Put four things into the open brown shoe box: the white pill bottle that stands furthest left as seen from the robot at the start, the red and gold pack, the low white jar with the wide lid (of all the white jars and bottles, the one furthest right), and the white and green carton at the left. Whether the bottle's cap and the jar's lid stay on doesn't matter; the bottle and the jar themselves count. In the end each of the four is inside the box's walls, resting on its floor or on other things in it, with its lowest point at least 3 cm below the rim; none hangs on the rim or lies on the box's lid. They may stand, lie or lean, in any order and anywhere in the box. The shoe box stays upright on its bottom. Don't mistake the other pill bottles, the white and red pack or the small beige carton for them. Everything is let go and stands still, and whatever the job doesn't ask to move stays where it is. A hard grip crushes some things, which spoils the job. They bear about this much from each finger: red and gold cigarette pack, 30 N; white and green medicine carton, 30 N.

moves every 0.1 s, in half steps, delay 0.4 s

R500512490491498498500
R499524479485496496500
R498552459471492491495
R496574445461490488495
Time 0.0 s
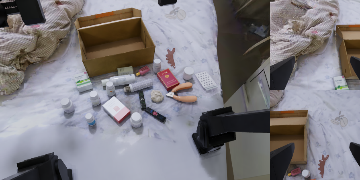C557 R533570372481565573597500525086 L423568343477565573596501529086

R497592438453490484494
R497598438453488484500
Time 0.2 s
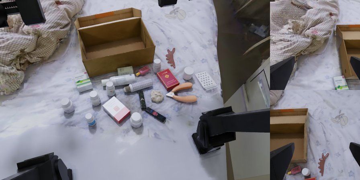C557 R533572371482568571597500525086 L423568343477565573596501529086

R499602439456488484500
R499606442459490484500
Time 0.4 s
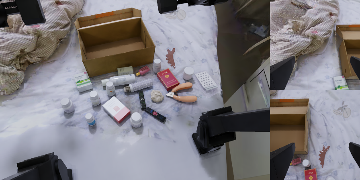C557 R533577367482576563596499528081 L423569343477565573596501529086

R498604449463490485495
R498602452466490485495
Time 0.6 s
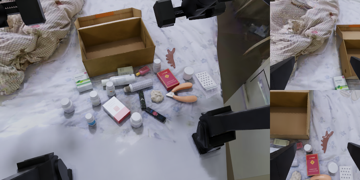C557 R532587360484586549595499532079 L423569343477565573596501529086

R501578464475494490500
R498552477485496493500
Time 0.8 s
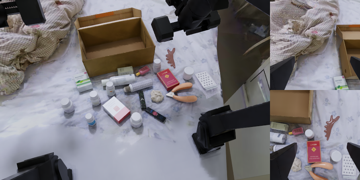C557 R532597354487593534593499536078 L423569343477565573596501529086

R499522492494500498500
R500508497
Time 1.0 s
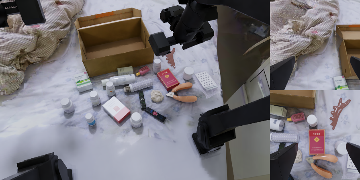C557 R532607349491597522592500539073 L423569343477565573596501529086

hold
hold
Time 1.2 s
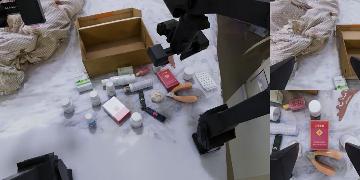C557 R532615346494599514591499541072 L423569343477565573596501529086

hold
hold
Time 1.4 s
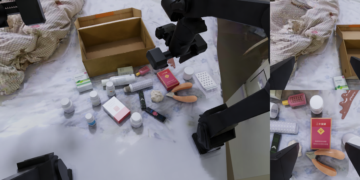C557 R532616345495599512591499542072 L423569343477565573596501529086

R500518503
R501536506
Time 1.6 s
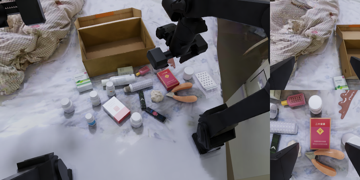C557 R532617345495599512591499541072 L423569343477565573596501529086

R501564506
R499582504
R500574503
R499556502
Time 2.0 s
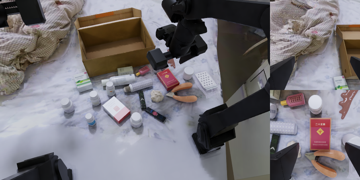C557 R532619345495599512591499541072 L423569343477565573596501529086

R499538502500500500495
R500528500498500499495
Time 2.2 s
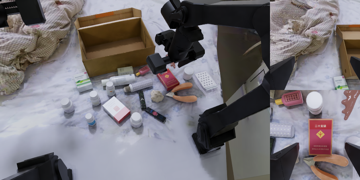C557 R532625346495599512591499541072 L423569343477565573596501529086

R500514500498500499492
R500504500500500500492
